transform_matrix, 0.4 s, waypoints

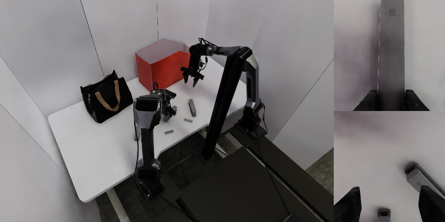R 366 -190 119, -5 14 -99, -93 -37 -1, 51. L 290 30 57, 10 -28 -95, -93 -36 1, 23. Camera -331 437 992, 53 -35 -78, -55 -84 0
right matrix: 0.362 -0.931 -0.048 0.366 -0.921 -0.365 0.136 -0.190 -0.144 -0.005 -0.990 0.119; gripper: 0.051
left matrix: 0.350 -0.931 0.103 0.290 -0.888 -0.364 -0.281 0.030 0.299 0.007 -0.954 0.057; gripper: 0.023

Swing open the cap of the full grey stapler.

right matrix: 0.363 -0.931 -0.043 0.366 -0.921 -0.366 0.136 -0.190 -0.142 -0.010 -0.990 0.119; gripper: 0.050
left matrix: 0.366 -0.930 0.020 0.288 -0.928 -0.367 -0.062 0.026 0.065 0.005 -0.998 0.072; gripper: 0.017
